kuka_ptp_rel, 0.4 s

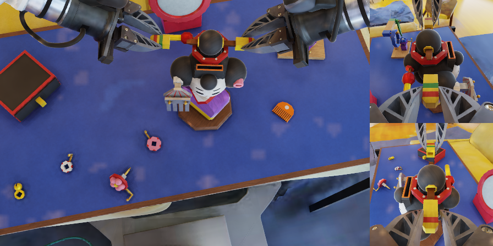R joints 15 -18 -31 -97 63 4 52, 422 -139 439, 14 79 -60, 98 -18 0, 17. L joints -11 -50 32 -72 -71 -8 -65, 452 26 440, -16 -79 -60, -98 21 -1, 17. Camera 78 31 1036, 34 -5 -94, -15 -99 0

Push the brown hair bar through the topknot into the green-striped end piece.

R: PTP_REL {A1 -0.94, A2 -1.30, A3 0.13, A4 0.16, A5 1.20, A6 -0.66, A7 -1.40}
R: GRIP(15.0)
L: GRIP(0.0)
